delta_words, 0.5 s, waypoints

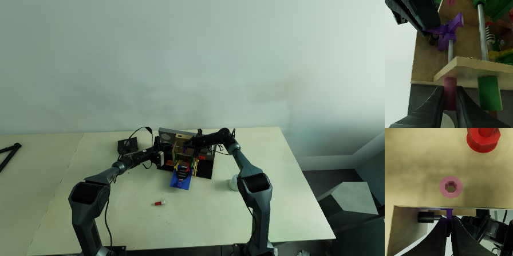R -23 722 511, -82 55 17, -19 2 -98, 5. L -116 750 523, 77 27 58, -7 94 -33, 14. Camera 936, 1 75 66, 100 -1 0

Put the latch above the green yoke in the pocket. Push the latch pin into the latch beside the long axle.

R right 1 up 1 away 1 tipaway 0 open 15 L right 1 down 1 away 1 tipaway 0 open 11
